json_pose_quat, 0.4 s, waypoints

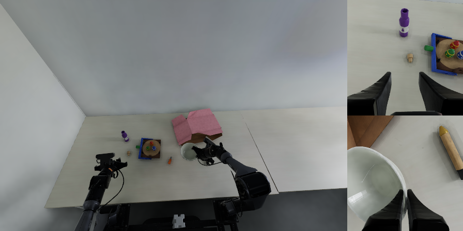R 299 -184 93, 27 28 -92, -48 -79 -38, 5. L 248 325 190, 70 7 -71, 10 -100 -1, 40. Camera -76 10 987, 64 -4 -77, -4 -100 2
{"right": {"position": [0.299, -0.184, 0.093], "rotation": [0.173, -0.942, 0.271, -0.093], "gripper": 0.005}, "left": {"position": [0.248, 0.325, 0.190], "rotation": [0.021, -0.923, -0.044, -0.383], "gripper": 0.040}}

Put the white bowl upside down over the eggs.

{"right": {"position": [0.349, -0.192, 0.153], "rotation": [0.113, -0.943, 0.193, -0.248], "gripper": 0.000}, "left": {"position": [0.248, 0.324, 0.190], "rotation": [0.023, -0.923, -0.042, -0.383]}}
